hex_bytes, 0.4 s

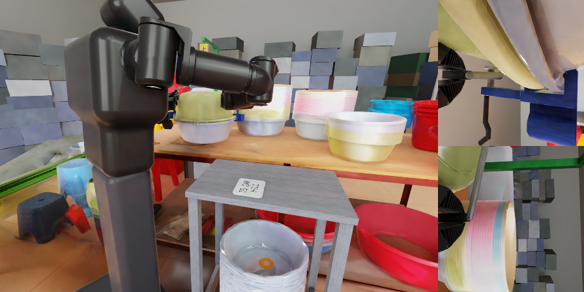R 87 54 1217, 22 -2 98, 98 1 -22, 12. L -251 61 1288, 22 -38 90, -97 -1 23, 12. Camera 360, 0 28 96, 100 0 0

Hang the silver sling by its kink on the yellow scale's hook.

7C8803801800800800FFF8397FC7ED800800800FFF
